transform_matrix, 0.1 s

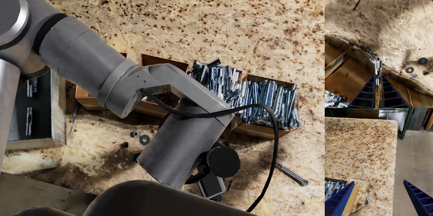R 437 -313 199, 78 23 -59, 26 -96 -2, 103. L 264 -16 82, 12 -7 -99, -62 77 -13, 12. Camera 148 6 737, 24 7 -97, 29 -96 0
right matrix: 0.571 0.264 0.777 0.437 0.138 -0.964 0.226 -0.313 0.809 -0.022 -0.588 0.199; gripper: 0.103
left matrix: -0.773 -0.623 0.120 0.264 -0.632 0.772 -0.070 -0.016 -0.049 -0.130 -0.990 0.082; gripper: 0.012

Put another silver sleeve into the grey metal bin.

left matrix: -0.526 -0.846 0.086 0.256 -0.850 0.522 -0.069 0.035 0.013 -0.110 -0.994 0.113; gripper: 0.000
